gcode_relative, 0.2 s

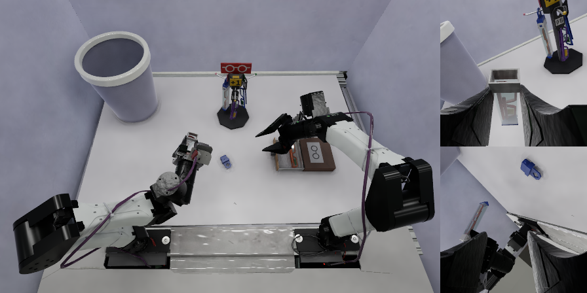R 291 -105 165, 24 70 -67, -61 -43 -66, 51. L 263 129 228, 98 -17 12, -11 -91 -40, 30. Camera -112 42 851, 49 0 -87, -1 -100 0

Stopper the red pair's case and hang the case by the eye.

T1 G91 G1 X-1.3 Y11.6 Z-8.4 A-5.2 B-5.3 C3.8 S51.5
T2 G91 G1 X0.3 Y-2.0 Z-0.7 A0.0 B0.2 C0.1 S0.0
